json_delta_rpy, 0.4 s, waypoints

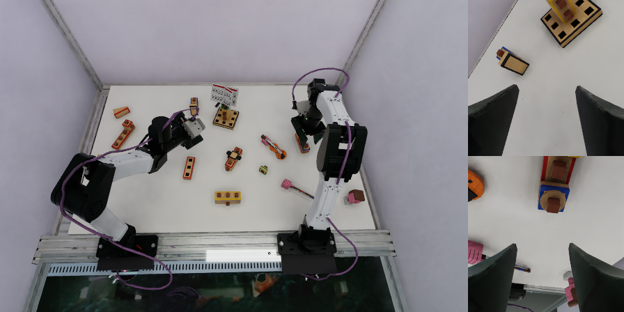R 369 -353 89, 3 1 -100, 32 -95 0, 53. L 412 93 127, 75 -59 -30, -65 -55 -52, 58. Camera -154 -36 928, 48 -3 -88, -2 -100 2

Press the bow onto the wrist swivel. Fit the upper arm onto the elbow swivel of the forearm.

{"right": {"position": {"x": -111.0, "y": 63.8, "z": 20.2}, "rotation": {"roll": 0.8, "pitch": -5.2, "yaw": 33.1}}, "left": {"position": {"x": -70.3, "y": 10.1, "z": -25.7}, "rotation": {"roll": -12.4, "pitch": 18.1, "yaw": 26.0}, "grip": 0.66}}
